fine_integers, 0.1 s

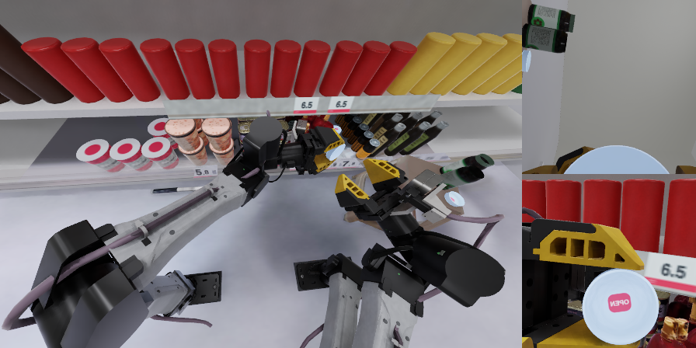R 213 -219 308, 88 44 20, 43 -90 6, 70. L 278 -193 303, 4 -100 6, 15 6 99, 46. Camera 77 11 572, 48 -8 -87, -9 -100 4
21320,-21906,30842,-17539,-4677,-21737,6964,27809,-19250,30350,15085,1524,-898,4565

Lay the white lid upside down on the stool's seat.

21388,-22110,30016,-17444,-4259,-21200,6982,27810,-19244,30342,15075,1517,-887,3372
